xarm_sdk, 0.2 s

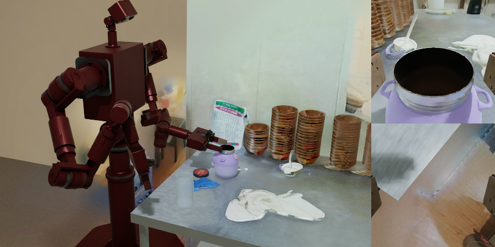R 341 -422 147, 26 1 -97, 59 -79 15, 74. L 500 23 138, 98 1 -17, 1 -100 -1, 74. Camera 955 -1677 881, -32 88 -34, 94 34 0
right.set_servo_cartesian([340.6, -422.4, 147.4, 171.1, -12.2, 38.5])
right.set_gripper_position(849)
left.set_servo_cartesian([500.2, 23.5, 137.7, -178.1, -80.0, -1.4])
left.set_gripper_position(850)

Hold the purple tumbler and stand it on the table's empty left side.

right.set_servo_cartesian([340.5, -422.4, 147.5, 171.0, -12.2, 38.5])
right.set_gripper_position(850)
left.set_servo_cartesian([522.9, 24.5, 132.9, -180.0, -79.8, 0.4])
left.set_gripper_position(848)
